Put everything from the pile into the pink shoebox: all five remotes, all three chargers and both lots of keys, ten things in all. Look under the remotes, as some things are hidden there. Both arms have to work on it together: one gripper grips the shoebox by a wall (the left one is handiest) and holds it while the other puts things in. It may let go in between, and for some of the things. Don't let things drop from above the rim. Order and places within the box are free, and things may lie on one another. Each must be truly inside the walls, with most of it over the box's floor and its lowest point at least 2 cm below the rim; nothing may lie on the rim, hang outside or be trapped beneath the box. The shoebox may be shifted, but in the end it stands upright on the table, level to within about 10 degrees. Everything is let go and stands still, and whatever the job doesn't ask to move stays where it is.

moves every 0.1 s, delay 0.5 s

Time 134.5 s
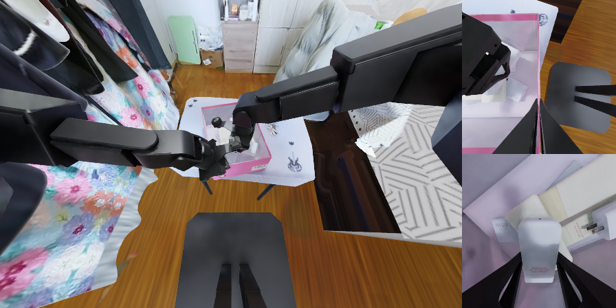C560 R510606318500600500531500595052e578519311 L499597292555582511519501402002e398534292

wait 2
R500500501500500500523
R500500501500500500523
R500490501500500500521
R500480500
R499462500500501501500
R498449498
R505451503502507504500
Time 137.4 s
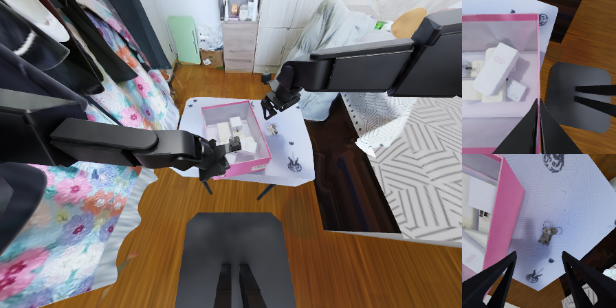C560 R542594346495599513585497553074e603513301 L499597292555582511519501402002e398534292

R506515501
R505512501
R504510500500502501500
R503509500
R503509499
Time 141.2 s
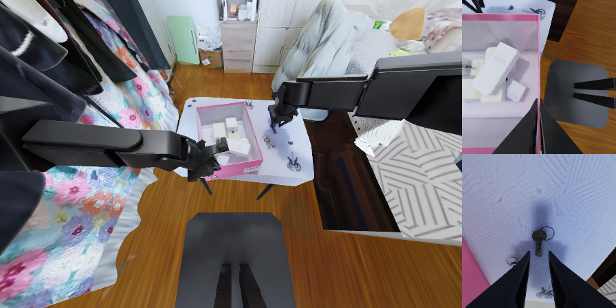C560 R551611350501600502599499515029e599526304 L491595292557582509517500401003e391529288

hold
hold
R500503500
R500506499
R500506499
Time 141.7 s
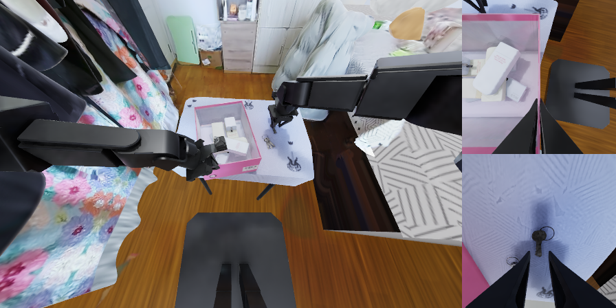C560 R551611350500600501599499515029e599526304 L490595293556582510518500402003e391528287

R500507498
R500508499
R500507499
R500507499
R500507500
R501506500
R501505499
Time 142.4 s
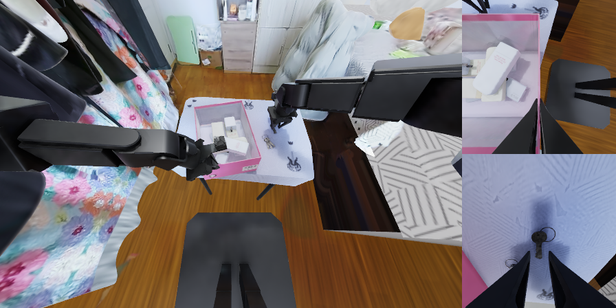C560 R551613350500600501599499514030e599527304 L490595293556582511518500402003e391528287

R501504500
R501505500
R500506500
R500500500
hold
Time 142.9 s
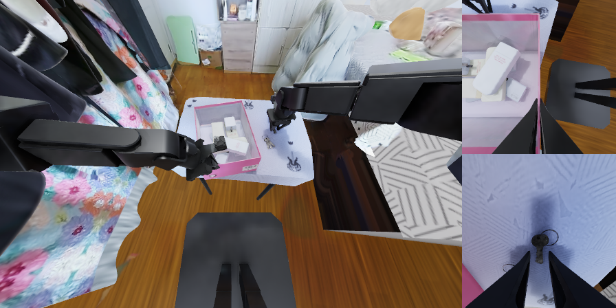C560 R551616349500600501599500514030e598529304 L490595293556582511518500402003e391528287

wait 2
R499500500500500500471
R499500500500500500471
R500500500500500500485
R501500500500500500489
R501500500500500500489
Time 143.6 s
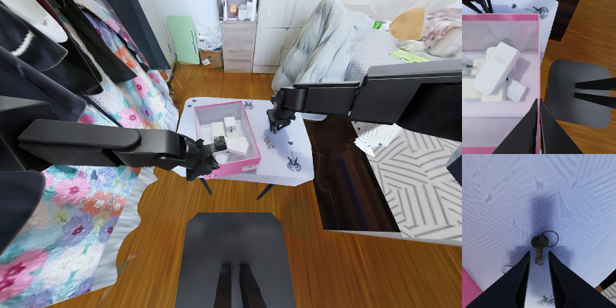C560 R551616349500600500599500514030e598529304 L490595293556582511518500402003e391528287

R501500500500500500489
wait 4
R500489500
R498478500
R483463501
R471453500
R459452498501496502490
R450454497501495502490
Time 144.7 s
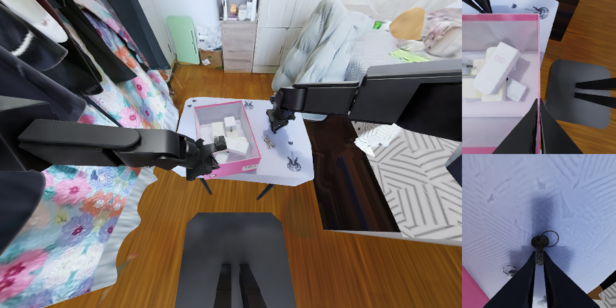C560 R551616349500600500599500514012e598528304 L490595293556582511518501402003e391528287

R447456496501495502490e474483512
R449457496501496502490e472482511
R453469497502496502490
R456478497501496501490
R459486496
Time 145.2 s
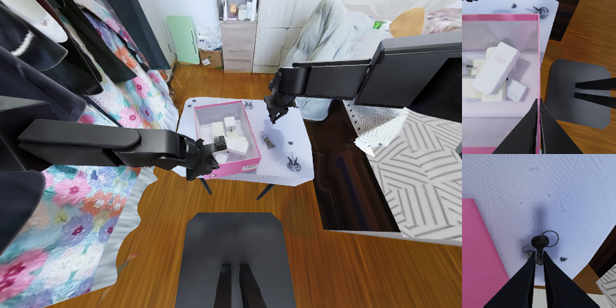C560 R543599350501600500599499512012e595520306 L490595293556582511518501402003e391528287

R474491498
R475493502
R471496501
R461497500
R469498497
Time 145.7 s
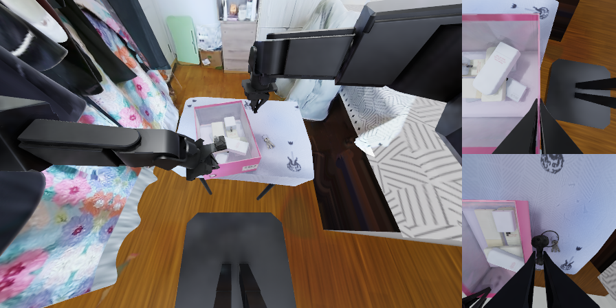C560 R521585348500600501599500516012e581513311 L490595293556582511518501402003e391528287

R481512499500499500490e481504503
R488526502e484514502
R488533501
R486524496
R493518498
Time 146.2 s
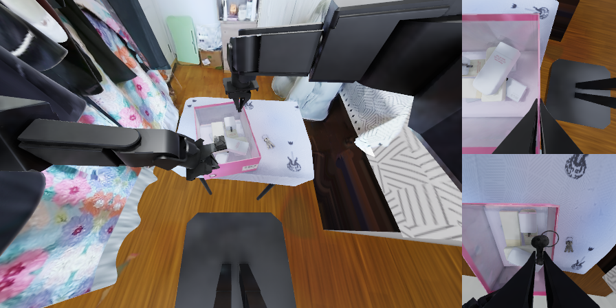C560 R506583347500600502598500518012e569513314 L490595293556582511518501402003e391528287

R498516503
R499519501
R497518498
R497512499
R497509500
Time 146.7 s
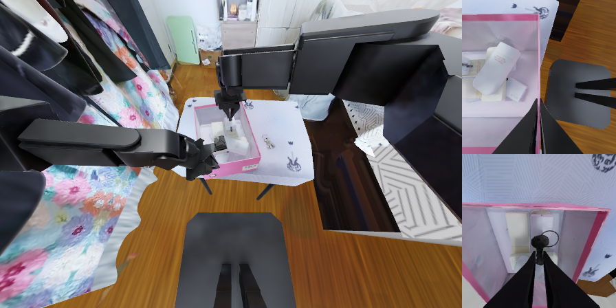C560 R500593347499600500598501518012e561519315 L490595293556582511518501402003e391528287

R498509500
R498510499
R498510499
R497509499
R498506499
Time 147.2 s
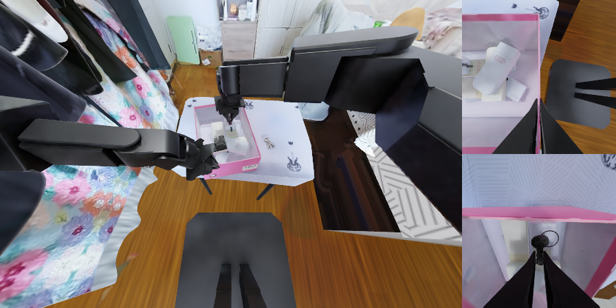C560 R499599347499600501599501517012e560524315 L490595293556582511518501402003e391528287

R498503500
R498502500
R498502500
R498501499
R498501499
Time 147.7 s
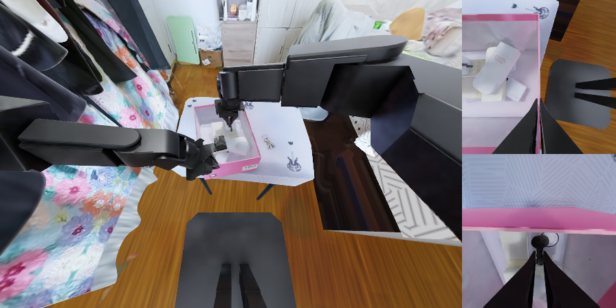C560 R499603347499600501599500517012e559526315 L490595293556582511518501402003e391528287

hold
hold
hold
hold
hold
R500500500500499500523
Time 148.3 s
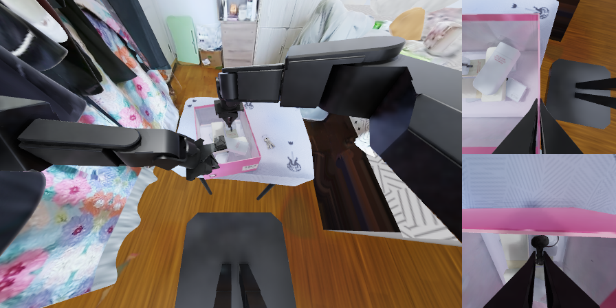C560 R499603347500600501599500517012e559526315 L490595293556582511518501402003e391528287

R500500500500499500523
R501490500500500500519
R501481500
R504463500
R508450498
R520450494503497502500
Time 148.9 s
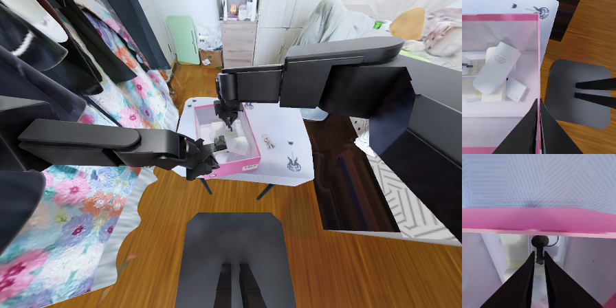C560 R498604347500600501598500518023e559526315 L490595293556582511518501402003e391528287

R530457491504496502500
R537477485502495502500
R535490483502495502500
R534497482501496501500
R535499483501496501500
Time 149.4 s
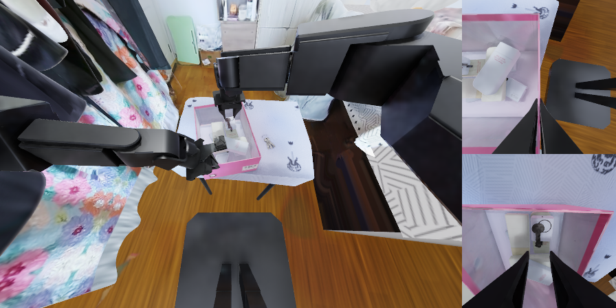C560 R500591347501600502598499518034e562518315 L490595293556582511518501402003e391528287

R535500484502496501500
R536500484502496501500
R534508484502495501500e539509484
R531516484502496501500e536515484
R528523481499497502500
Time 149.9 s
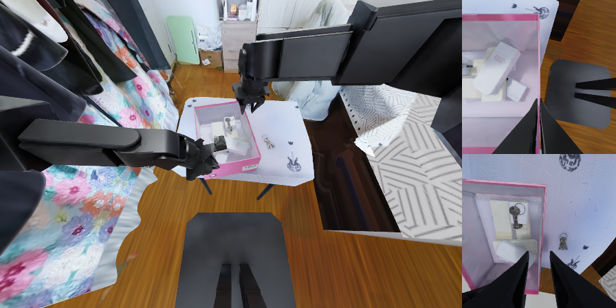C560 R517583342499600506597500522034e581512311 L490595293556582511518501402003e391528287

R522525485500496501500
R520528489502497501500
R516531487500497501500
R513521488
R508515494
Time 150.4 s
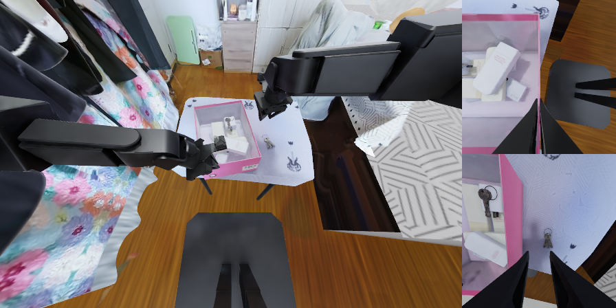C560 R533587337497599511596500528034e598515305 L490595293556582511518501402003e391528287

R504514498501499500500
R506517496
R506515497
R506510500e504511496
R505509500e505510496
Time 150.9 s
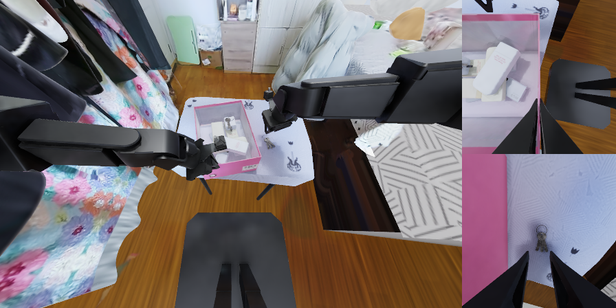C560 R539600334495599513595501532034e605523301 L490595293556582511518501402003e391528287

R504509498
R505506501
R506506502
R505506500
R505504500
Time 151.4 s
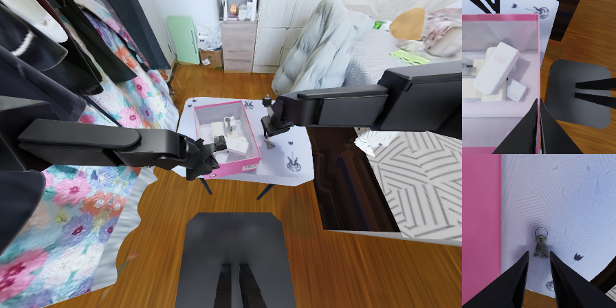C560 R540606333495599514594499534034e605527301 L490595293556582511518501402003e391528287

R504501501
R504500501
R504499501
R504499501
R504500500
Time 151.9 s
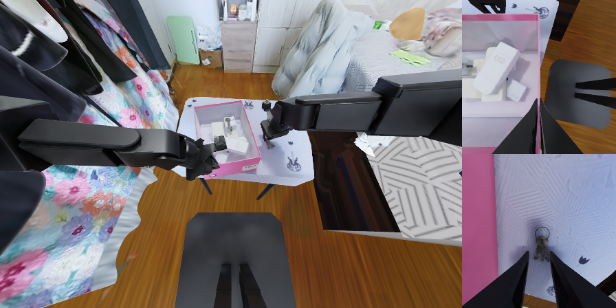C560 R540610332495599513594500534034e605530300 L490595293556582511518501402003e391528287

R504500500
hold
hold
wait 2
R500503500
R500506500
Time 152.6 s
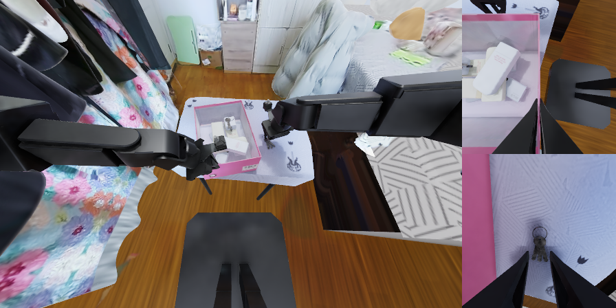C560 R541610332495599513594500533034e605530300 L490595293556582511518501402003e391528287

R501506500
R501506502
R501507502
R501508501
R499508500
R499507501
R499506501
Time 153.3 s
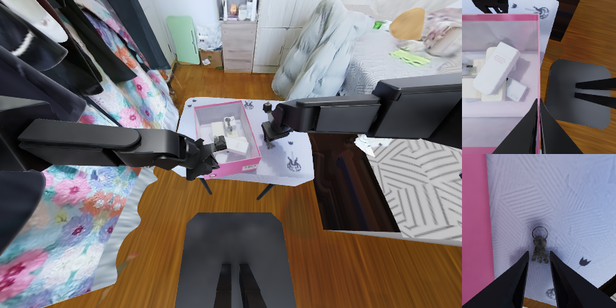C560 R542612332495599513594500533034e605531299 L490595293556582511518501402003e391528287

R498506501
R498506501
R498506500
R497505500
R497503500
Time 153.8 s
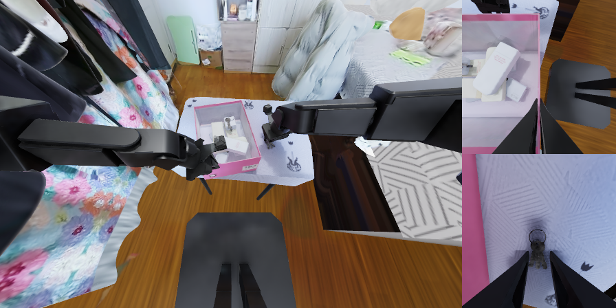C560 R542615333495599513595500533034e605533299 L490595293556582511518501402003e391528287

R500500500
hold
hold
hold
R498500500500500500467
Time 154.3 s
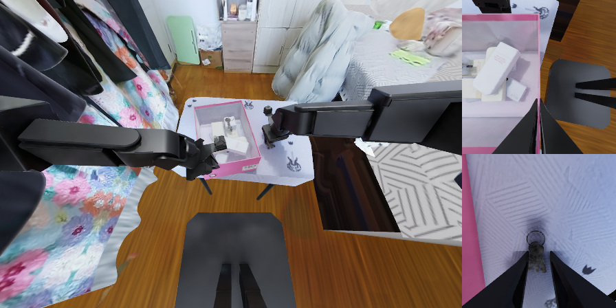C560 R543616333495599514595500532034e605534299 L490595293556582511518501402003e391528287

R499500500500500500467
R499500500500500500479
R499500500500500500479
R500500500500500500479
hold
hold
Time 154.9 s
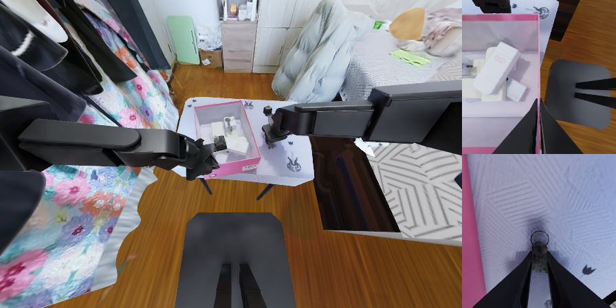C560 R543616333495599514595500532022e605534299 L490595293556582511518501402003e391528287

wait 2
R499488500
R498477500
R488457503
R479444502501497502490
R470439503502495502490
R463440503502495502490
R450451502502494503490e471483517
R444460504502494502490e463488519
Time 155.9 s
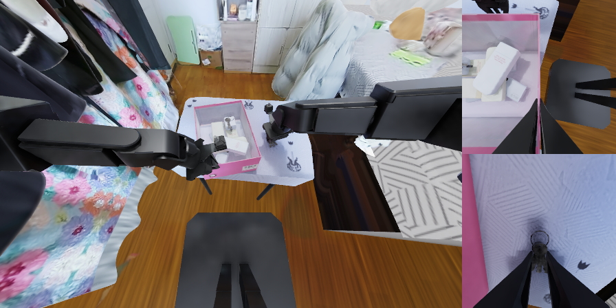C560 R544612333497599513595499531022e605531300 L490595293556582511518501402003e391528287

R446478503501495502490
R453487506501497501490
R462494507500499501490
R474494507
R471494506
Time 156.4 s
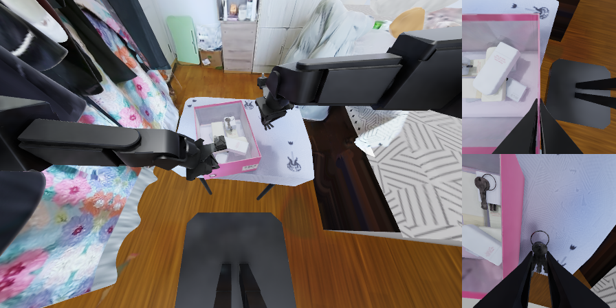C560 R530587335496599513594499534022e598518305 L490595293556582511518501402003e391528287

R467495506500500501490
R458495506501498501490
R468495503
R473500505
R470505507500499501490
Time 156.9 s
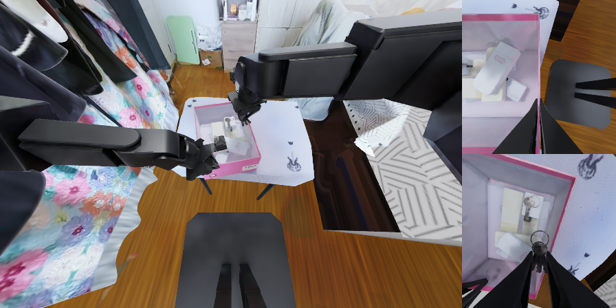C560 R511584336495599513592499539022e581517312 L490595293556582511518501402003e391528287

R463509506
R470522500
R483532501
R492536501498500500490
R496527502
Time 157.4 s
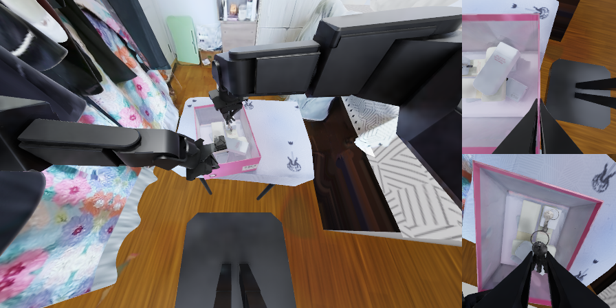C560 R496584339495599514591499541022e568519314 L490595293556582511518501402003e391528287

R495520501
R493518499
R495519498
R497517498
R497512500
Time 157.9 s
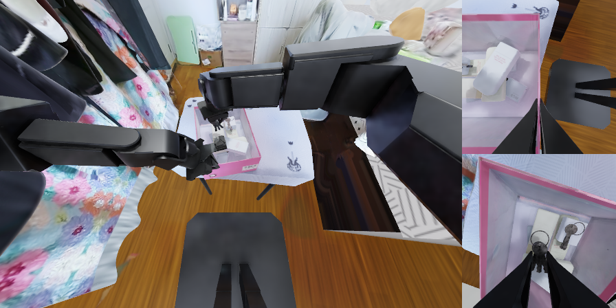C560 R487596340493599513591501542022e558527315 L490595293556582511518501402003e391528287

R496509499
R495508498
R495507498
R496508498
R497508499
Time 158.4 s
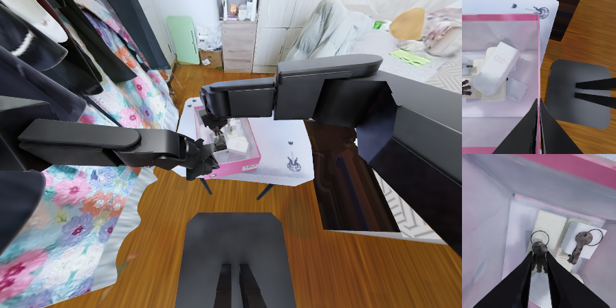C560 R486605340494599513591500542022e556532314 L490595293556582511518501402003e391528287

R496506498
R496502499
R495500499
R496500499
R497499499
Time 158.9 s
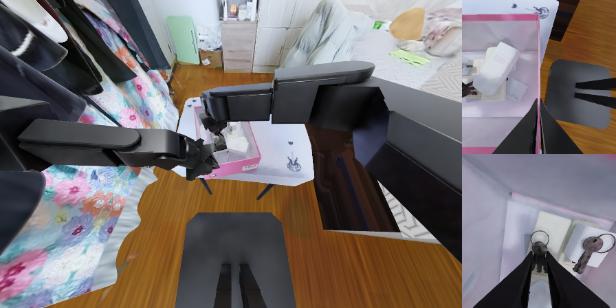C560 R485608340494599513591500542022e555535314 L490595293556582511518501402003e391528287

R496499498
R497500498
R498500499
hold
hold
hold
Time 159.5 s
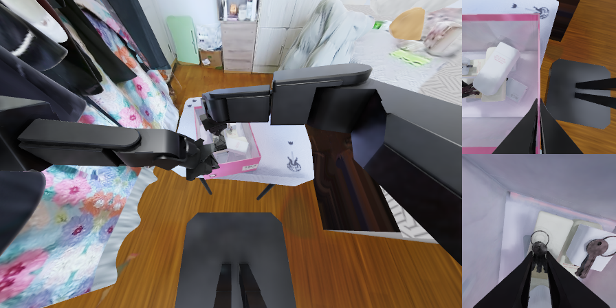C560 R485609340494599513591500542022e554536313 L490595293556582511518501402003e391528287

R500500500500500500517 L500499500500500500533
R500500500500500500517 L500499500500500500533
R500493500500500500515 L500495499500500500525
R500486500 L500491499499500500506
R499469500 L501484499
R498454501 L501478499
R497445502 L499472496
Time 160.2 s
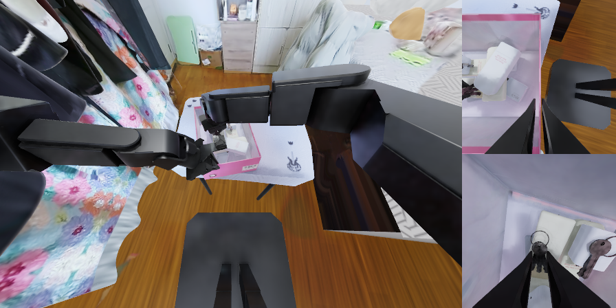C560 R485610340494599513591500542029e554535313 L490595294556582511519501402020e391528287

R499444500 L497468496
R506445498 L494466493
R512446497 L492466491e484487482
R521450493 L489467489e482488478
R526452489 L489467488
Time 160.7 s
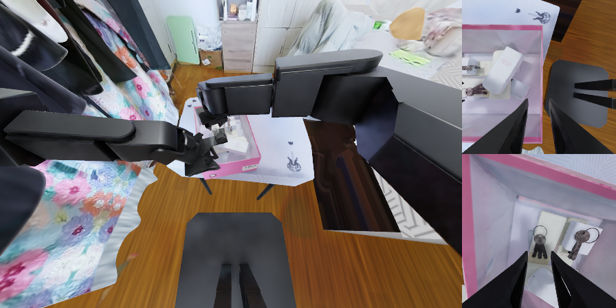C560 R484599340494599512591500542037e555529314 L490589295555583511520500402034e390525287

R517470491 L493480492
R507487496 L498492496
R502499496 L500500496
R501499496 L500501495
R501499496 L500501496
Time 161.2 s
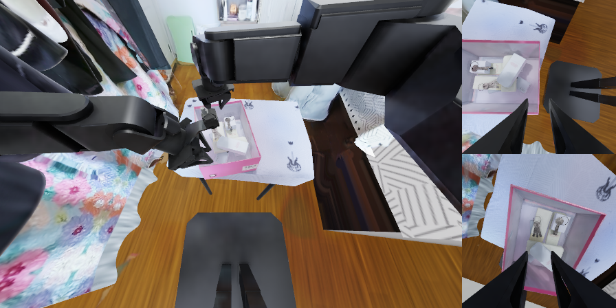C560 R488575338494599513591500542037e560513315 L486573292555583511520499402034e384518281

R501500496 L500501495
R501499497 L500501497
L500501498
hold
hold
